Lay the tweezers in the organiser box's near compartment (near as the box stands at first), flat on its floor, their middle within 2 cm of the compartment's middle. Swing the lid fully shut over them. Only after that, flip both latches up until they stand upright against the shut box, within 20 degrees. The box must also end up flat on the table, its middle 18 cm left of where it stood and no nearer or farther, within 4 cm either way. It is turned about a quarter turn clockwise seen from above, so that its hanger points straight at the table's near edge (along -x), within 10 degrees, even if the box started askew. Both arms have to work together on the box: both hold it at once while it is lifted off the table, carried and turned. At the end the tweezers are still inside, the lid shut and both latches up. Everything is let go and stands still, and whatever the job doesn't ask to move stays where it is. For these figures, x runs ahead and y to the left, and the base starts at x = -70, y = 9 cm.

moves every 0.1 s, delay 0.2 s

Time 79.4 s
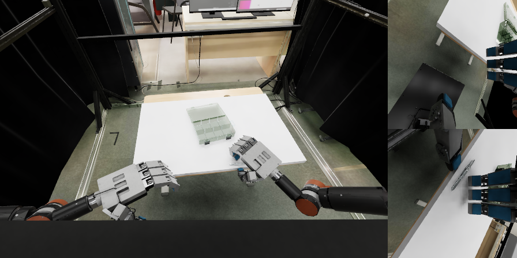C550 R552677346497595531510531406031e644617281 L463654295507600496547500588115e342608275 E500550

hold
hold
hold
hold
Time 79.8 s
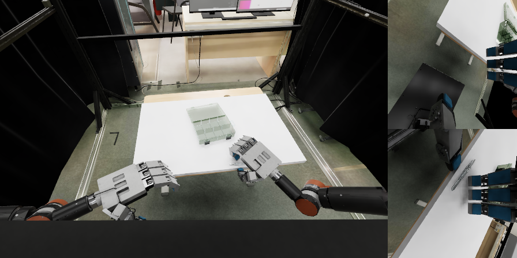C550 R552677346497595531510531406031e644617281 L463654295507600496547500588115e342608275 E500550

R500500499500500500487
R500501498500500500487
R501501498
hold
R500501499500500500495
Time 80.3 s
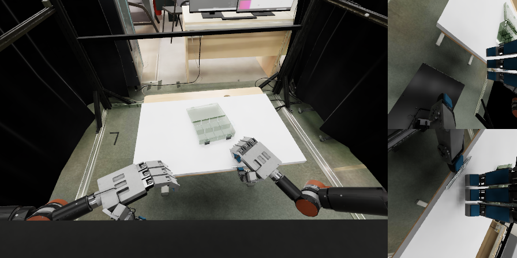C550 R552677345497595531510531405017e644617281 L463654295507600496547500588115e342608275 E500550

R500502498500500500495
R500502498
R500503499
R500502499
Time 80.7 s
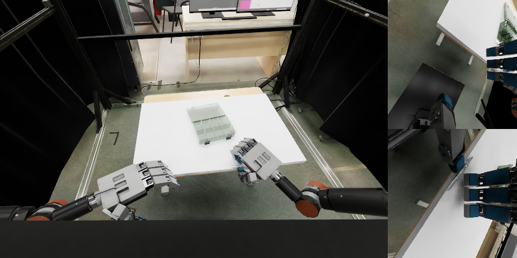C550 R552678345497595531510531405011e644617281 L463654295507600496547500588115e342608275 E500550

R500501499500500500488
R500502499500500500488
R500502499
hold
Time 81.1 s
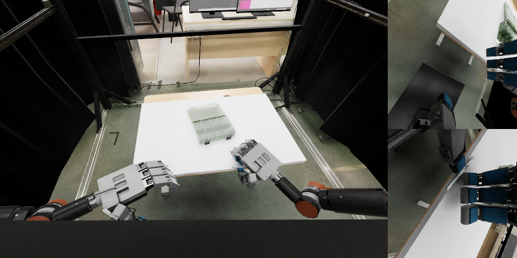C550 R552678345497595531510531405000e644618281 L463654295507600496547500588115e342608275 E500550

hold
hold
hold
hold
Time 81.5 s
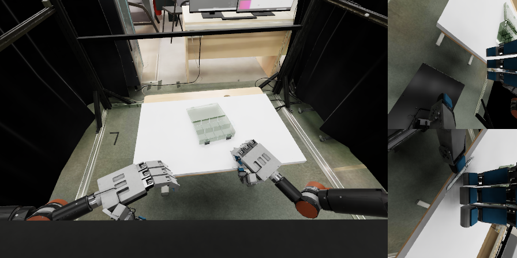C550 R552678345497595531510531405000e644618280 L463654295507600496547500588115e342608275 E500550

hold
R500499499
R500498499
R500497500
R500496501
R500496500
R500496500
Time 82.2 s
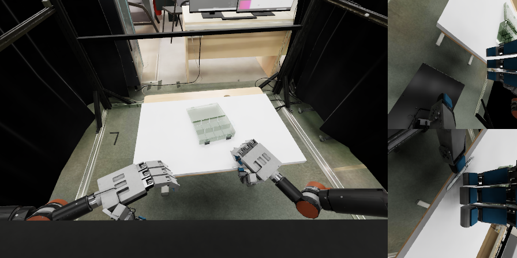C550 R552677344497595531510531405000e644617281 L463654295507600496547500588115e342608275 E500550

R500498500
hold
hold
hold
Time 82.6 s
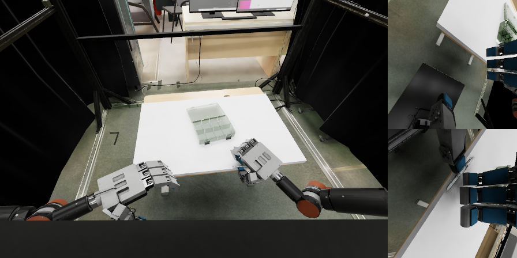C550 R552676344497595531510531405000e645617281 L463654295507600496547500588115e342608275 E500550

R500496503
R500491505
R499487511
R498486516
R492485515500498495500
R485484512500497490500
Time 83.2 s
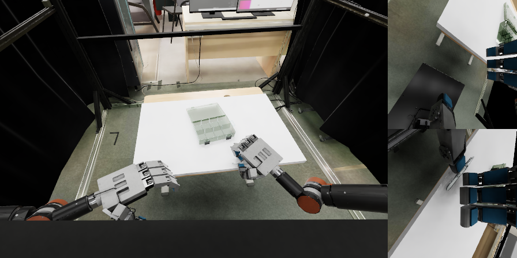C550 R551671349497595531510531405000e646614283 L463654295507600496547500588115e342608275 E500550

R484488506501497490500
R485493500501497491500
R486495499500497491500
R489496499500497493500
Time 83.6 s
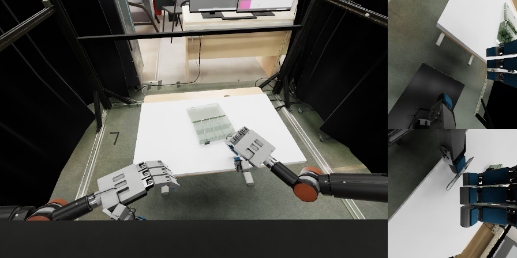C550 R545667352511594532519529406000e644611288 L463654295507600496547500588115e342608275 E500550

R489495499500497493500
R488495499500498492500
R486495499500497492500e490504502
R489496499500498494500
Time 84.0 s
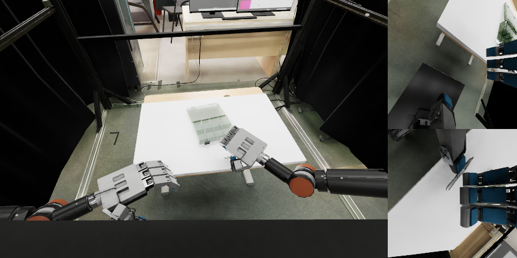C550 R540665351523592533528526408000e641610290 L463654295507600496547500588115e342608275 E500550

R489496499500498494500
R487496498499497491500
R486495499500497491500
R488496498500498494500
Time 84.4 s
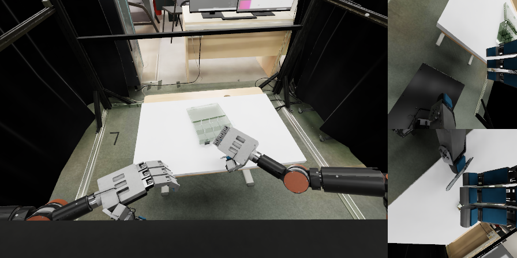C550 R536663351532589534533523408000e637610292 L463654295507600496547500588115e342608275 E500550

R489497498500498494500
R488496499500497492500e485498507
R487495499500497492500e484497507
R488496498499498494500
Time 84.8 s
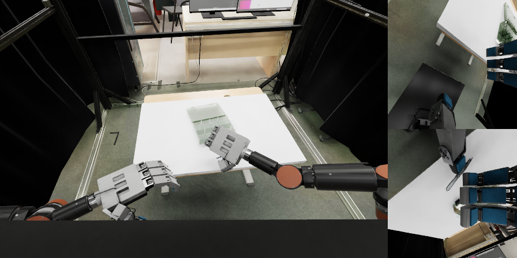C550 R531662351541584536539519410000e631608296 L463654295507600496547500588115e342608275 E500550

R490497498499498494500
R490497499500498494500
R491497500501498494500e487499503
R492497499500498495500e489503500
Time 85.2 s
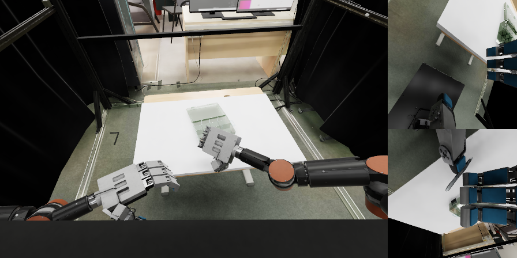C550 R527660350548580536543515411000e625605300 L463654295507600496547500588115e342608275 E500550

R492499497499499497500
R494498499500499496500
R495498500500499497500
R495498500500499497500e494506496
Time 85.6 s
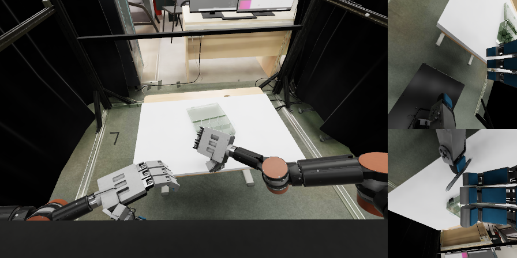C550 R524659350553576538546511412000e620604301 L463654295507600496547500588115e342608275 E500550

R496499500500499497500e494509494
R495500497499499498500
R496499499
R496499500500499498500e494505497
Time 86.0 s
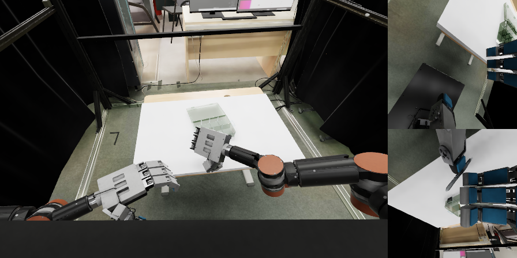C550 R522659350556574539548509413000e617604301 L463654295507600496547500588115e342608275 E500550

R497499500e494507495
R496500498499500499500
R498500500500499498500
R498499500e495506496
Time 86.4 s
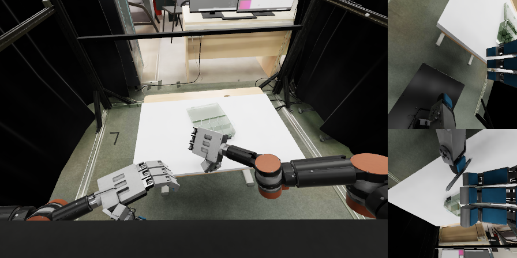C550 R521658350557572539549508413000e614605300 L463654295507600496547500588115e342608275 E500550

R498499500500500498500e495509494
R497500499
R496499499500499499500
R497500500
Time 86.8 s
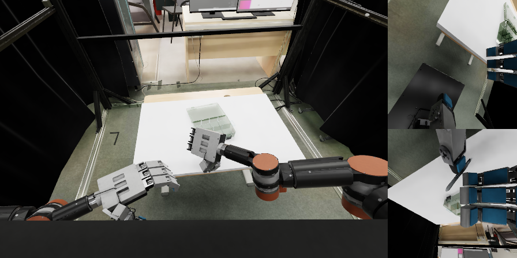C550 R520658350559571539550507414000e613606300 L463654295507600496547500588115e342608275 E500550

R498500500500500498500
R498499500
R497499500500499498500e495504497
R498500500e496505497
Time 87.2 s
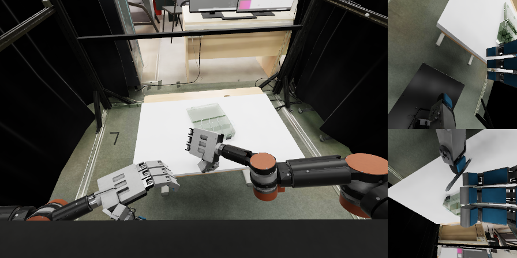C550 R519658350560569540550506414000e611605300 L463654295507600496547500588115e342608275 E500550

R498500498
hold
hold
hold
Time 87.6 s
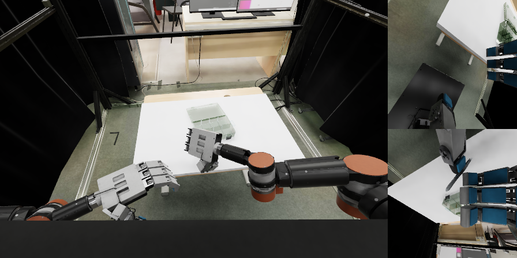C550 R519657350561568540551505414000e610605300 L463654295507600496547500588115e342608275 E500550

B505499500
B510498501
B515497501
B518496502
B520496502
B520495502
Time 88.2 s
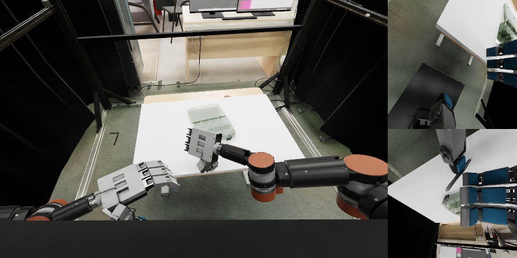C550 R519657352561568540551505414000e610605302 L464654296507600496547500588115e342608276 E500550

B520495503
B520495503
B520495503
B520495503
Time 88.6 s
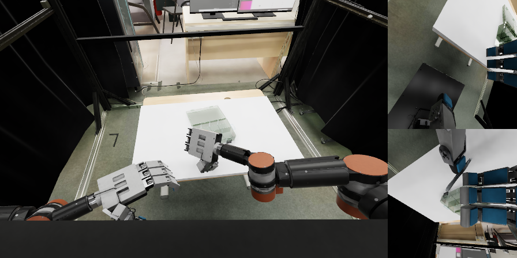C550 R516656347561568540550505414000e606604296 L460653293507600496548500588115e338607274 E500550

B520495503
B520495503
B520495503
B520495502
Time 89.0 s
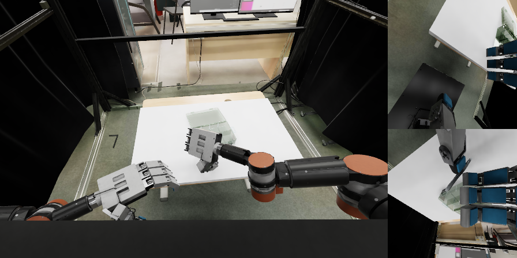C550 R518655348561568540551505414000e609603298 L462652293507600496547500588115e341606272 E500550

B520495502
B519495503
B519495503
B519495503
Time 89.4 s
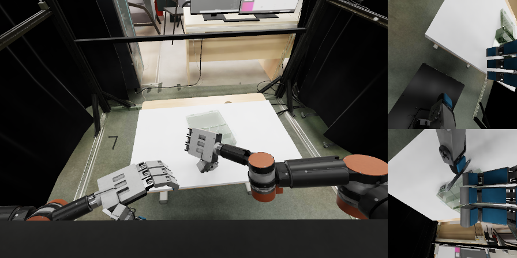C550 R519655347561568540551505414000e609603296 L463652292507600496548500588115e341606272 E500550

B520495503
B520495503
B520495503
B520495503
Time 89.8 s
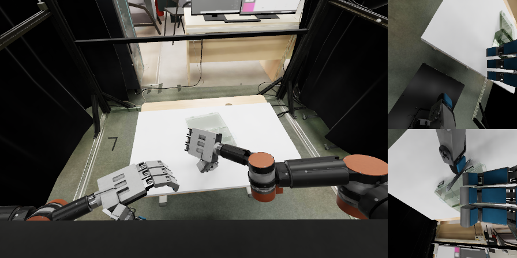C550 R515654346560568541553505415000e607602298 L461650290508600496546500589115e340604268 E500550

B520495502
B520495502
B520495503
B520495503
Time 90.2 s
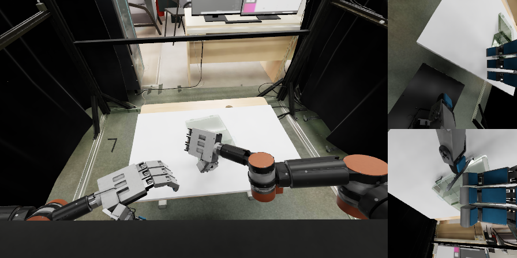C550 R516655348560568541552505415000e608603298 L461651292507600496547500588115e340605271 E500550

B520495503
B520495503
B520495503
B520495503
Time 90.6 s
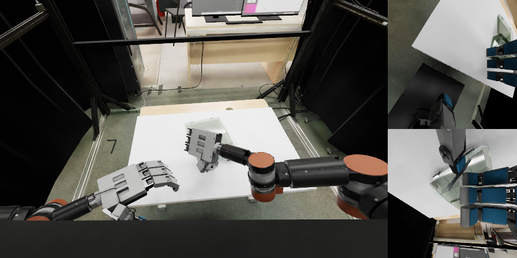C551 R516655348561568540551505414000e607604297 L461652293507600496548500588115e339606273 E500550

B519495502
B519495503
B519495503
B520495503
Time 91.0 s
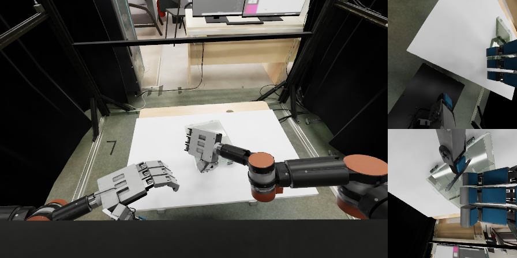C551 R518655348561568541552505414000e609603299 L463652293507600496547500588115e341606272 E500550

B520495503
B520495502
B520495502
B520494503
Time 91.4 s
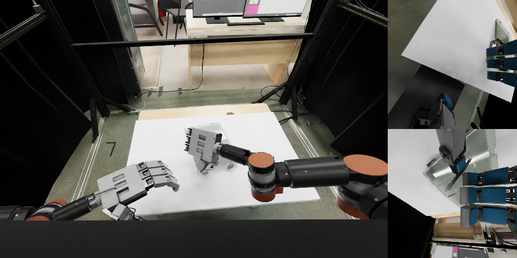C550 R514655347561568540551505414000e605603297 L459651293507600496548500588115e337606273 E500550

B520494503
B520494503
B520495503
B520495503
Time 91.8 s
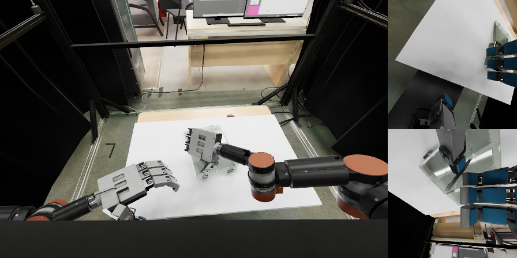C550 R517657345561568540551505414000e608605294 L461654290507600496548500588115e340608270 E500550

B520495503
B520495503
B519495502
B519495502
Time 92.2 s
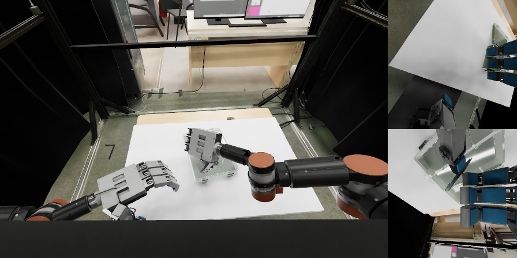C551 R517654348561568540551505414000e608602298 L462651293507600496548500588115e340605273 E500550

B519495502
B515496502
B510497502
B506498501
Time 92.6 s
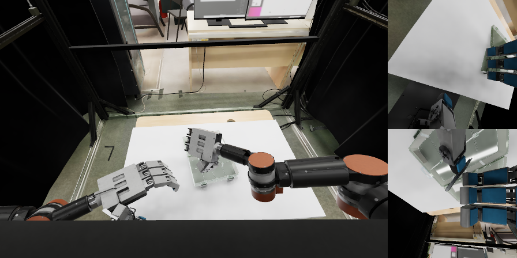C550 R517648347561568540551505414000e608597296 L461645292507600496548500588115e340599272 E500550

hold
hold
hold
hold
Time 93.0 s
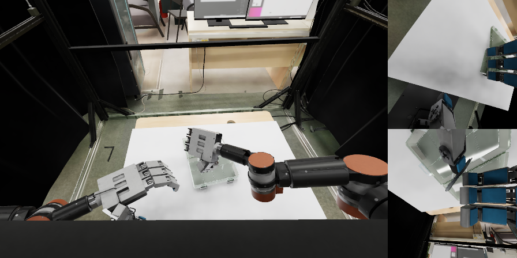C550 R517653346560568541552505415000e609603295 L462650291507600496547500588115e341605269 E500550

R500502494500502504500 L503501501
R500502488499504509500 L506502501
R501504486499504511500 L506503501
R501504486499504510500 L506503501
R501504486498505510500 L506502501
R500503487498505510500 L506502501e508501508
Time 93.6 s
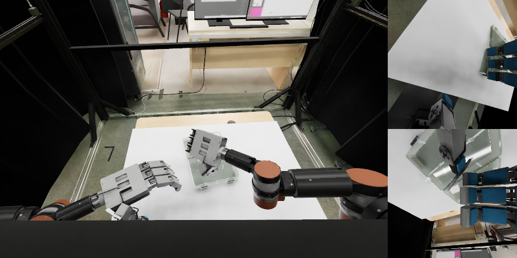C550 R517654341552577537546511412000e612611289 L464651291507600496547500588115e343606270 E500550

R501504487499504510500 L506503501e508500509
R501504487499504509500 L506503501
R501504488499504508500 L505502501501499500500
R500502491499502507500 L504502501
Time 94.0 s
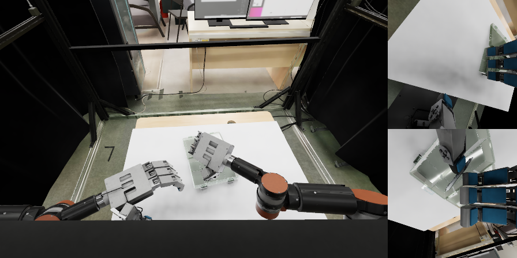C550 R517655335542585532537516409000e615620279 L467652292508600496547500588115e345607272 E500550

R501504493499502505500 L504502500e505499506
R501505493499502505500 L504502500e505498508
R501505493499502504500 L504501500
R501505495500502503500 L503501501
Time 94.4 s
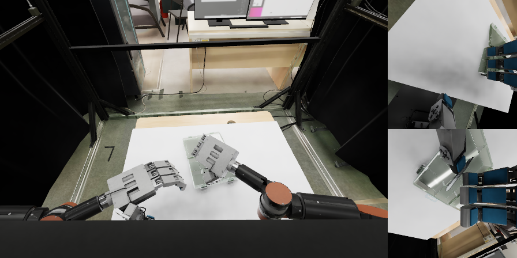C550 R517656332534589529533518407000e617625272 L468652292508600497546499589115e347608273 E500550

R500504495500502504500 L502501501
R501504495499502503500 L502501500
R501503496499501502500 L502501500
R500503497 L502501501
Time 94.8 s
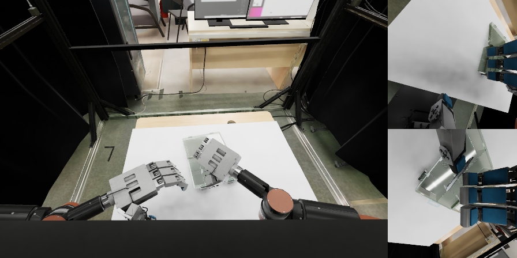C550 R517658329531591528529519406000e618627267 L469653292508600497546499589115e348608274 E500550

R501504499 L502502501e504497506
R500504499 L502502500e504497507
R500504499
R500504499 L501500500
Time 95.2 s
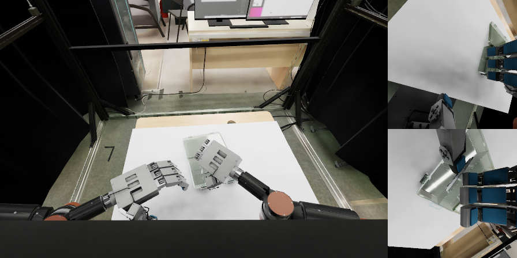C550 R517659329530591527528519406000e618628265 L470653292508600497546500589115e349608275 E500550

R501503500 L501501501
R501503500 L501501501
R500503500 L501501500
R500503499 L502501500
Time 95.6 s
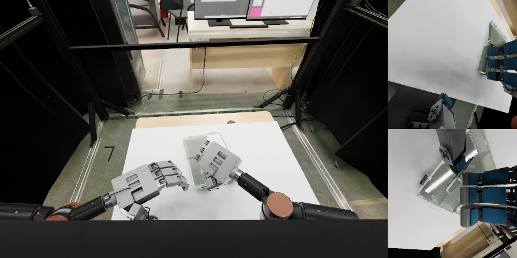C550 R517660328530591527528519406000e618628265 L470653292508600497546499589115e350607276 E500550

R500502499 Le504498506
R500503500 Le503497507
R500503500 L501501500
R501502499 L502501501
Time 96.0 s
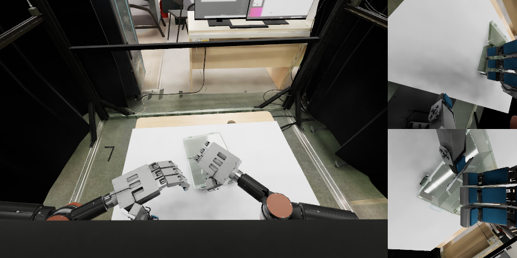C550 R517661328530591527528519406000e618628264 L471653292508600497546499589115e351607277 E500550

R501502499
R500503500
R500503500 L501501500
hold
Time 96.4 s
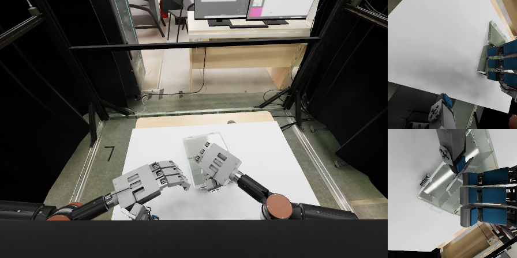C550 R517662328530591527528519406000e618628264 L471654292508600497546499589115e351607277 E500550

hold
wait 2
R500501501
R500501501
R500501502500500501500
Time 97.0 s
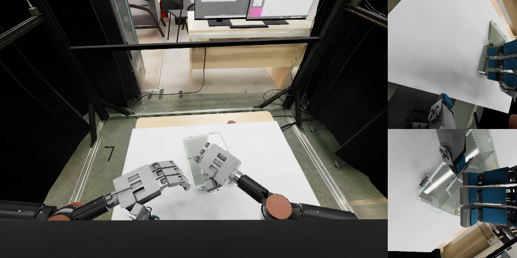C550 R517663328530591527528519406000e618629264 L471654292508600497546499589115e351607278 E500550

R501502502
R501502503
R500501503
R500501502
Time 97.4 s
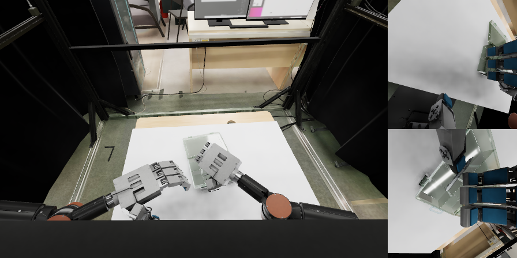C550 R517663329529592527528519406000e618628264 L471654292508600497546499589115e351607278 E500550

R501502502
R501502502
R500501502
R500501501
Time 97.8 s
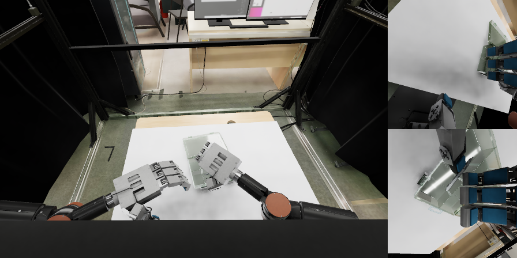C550 R518663330529592527528519406000e618628264 L471654292508600497546499589115e351607278 E500550

R500502500
R500502500
R500502500
R500500500
